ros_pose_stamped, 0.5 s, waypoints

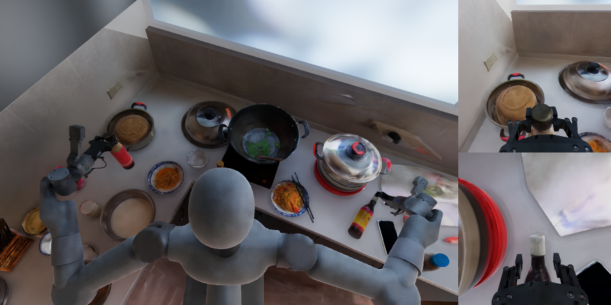R 300 -709 89, 44 -10 -89, -60 -77 -21, 48. L 389 509 325, 94 -14 -32, -14 -99 1, 30. Camera -130 -17 1145, 51 3 -86, 7 -100 1
right_pose: {position: {x: 0.2998, y: -0.7086, z: 0.0888}, orientation: {x: -0.913, y: 0.336, z: -0.228, w: 0.029}}
right_gripper: {position: 0.0481}
left_pose: {position: {x: 0.3889, y: 0.5095, z: 0.3252}, orientation: {x: 0.810, y: -0.055, z: 0.582, w: 0.045}}
left_gripper: {position: 0.0295}

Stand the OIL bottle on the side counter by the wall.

right_pose: {position: {x: 0.2997, y: -0.7087, z: 0.0889}, orientation: {x: -0.913, y: 0.336, z: -0.228, w: 0.029}}
right_gripper: {position: 0.0477}
left_pose: {position: {x: 0.3779, y: 0.5473, z: 0.3641}, orientation: {x: 0.803, y: 0.093, z: 0.584, w: -0.069}}
left_gripper: {position: 0.0000}
